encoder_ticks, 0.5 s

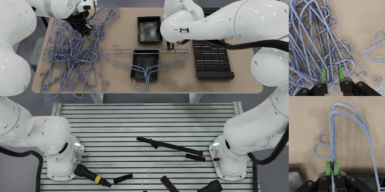R joints 3 9 30 -120 -6 127 127, 485 -119 70, 0 -2 -100, -100 0 0, 4. L joints 1 -3 -12 -125 -2 122 18, 517 312 133, 0 -3 -100, -46 -89 3, 20. Camera -192 7 945, 42 0 -91, 0 -100 0
2079,2153,2388,684,1974,3494,3495,4,2061,2010,1916,630,2031,3433,2257,20

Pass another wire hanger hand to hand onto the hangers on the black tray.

2080,2152,2388,685,1976,3493,3495,0,2071,2044,1922,651,2054,3441,2088,20
